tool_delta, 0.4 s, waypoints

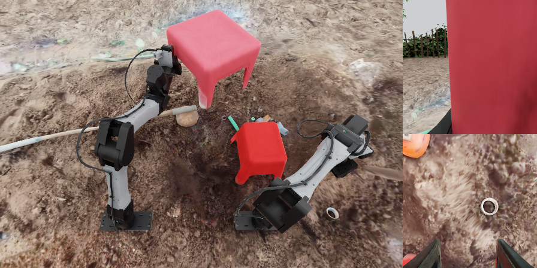R 469 676 297, 51 86 -4, 27 -21 -94, 46. L -117 531 755, 21 -27 94, 98 1 -21, 15. Camera 1296, 0 84 55, 100 0 0

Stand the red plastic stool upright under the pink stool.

R536582547495484529501 L500500500500500500485
